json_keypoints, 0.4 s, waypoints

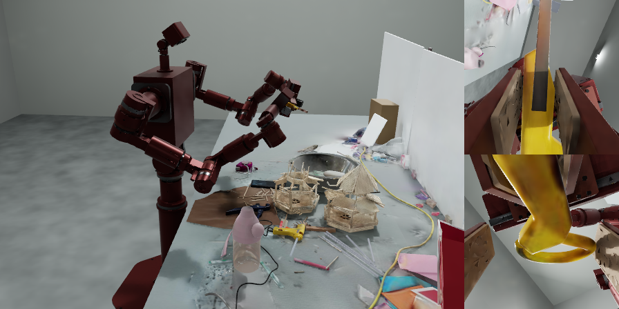R 504 -73 485, 13 99 4, -61 12 -79, 63. L 541 -77 462, 19 -98 -7, 31 -1 95, 18. Base. Head 1 55. Camera 629 -1761 868, -18 92 -34, 98 19 0
{"right": {"points": [487.5, -192.2, 479.6, 528.9, -78.2, 517.4, 478.2, -68.5, 452.0]}, "left": {"points": [518.8, 40.9, 471.3, 547.3, -76.8, 480.5, 535.5, -76.3, 444.0]}, "base": [0.0, 0.0, 0.000], "head": [0.016, 0.960]}

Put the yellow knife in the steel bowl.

{"right": {"points": [482.9, -228.3, 503.2, 523.7, -114.2, 541.0, 473.0, -104.7, 475.9]}, "left": {"points": [518.7, 41.0, 471.2, 544.5, -76.7, 471.8, 538.4, -76.4, 452.8]}, "base": [0.0, -0.1, 0.000]}
